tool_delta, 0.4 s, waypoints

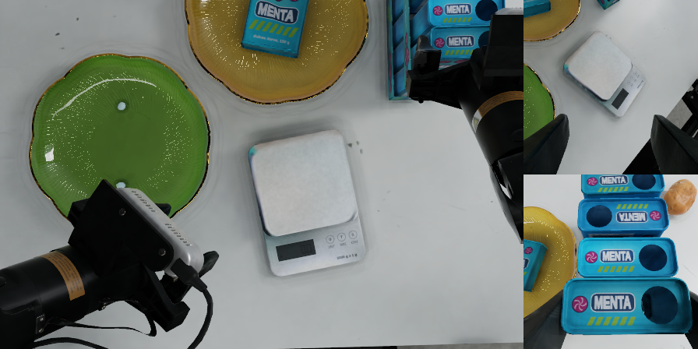R 200 603 137, -1 77 64, 100 -1 3, 80. L -89 547 -60, 57 80 18, 70 -35 -62, 63. Camera 805, -2 100 0, 100 2 0

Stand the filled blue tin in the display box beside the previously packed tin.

R489501511499499500493 L500500500500500500501
